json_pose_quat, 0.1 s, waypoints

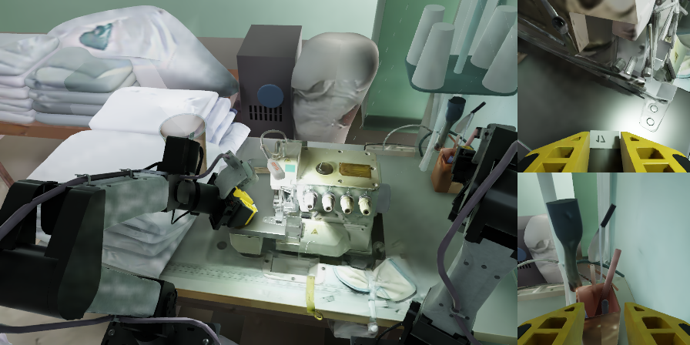R 391 -384 178, 97 -21 -14, -21 -98 0, 28. L 250 87 126, 38 -72 -58, -88 -47 1, 21. Camera -252 -19 699, 72 12 -68, 11 -99 -5
{"right": {"position": [0.391, -0.384, 0.178], "rotation": [0.071, 0.752, -0.082, 0.650], "gripper": 0.028}, "left": {"position": [0.250, 0.087, 0.126], "rotation": [0.239, 0.762, -0.457, 0.391], "gripper": 0.021}}

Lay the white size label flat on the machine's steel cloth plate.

{"right": {"rotation": [0.074, 0.753, -0.082, 0.649]}, "left": {"position": [0.250, 0.087, 0.127], "rotation": [0.239, 0.764, -0.455, 0.391], "gripper": 0.017}}
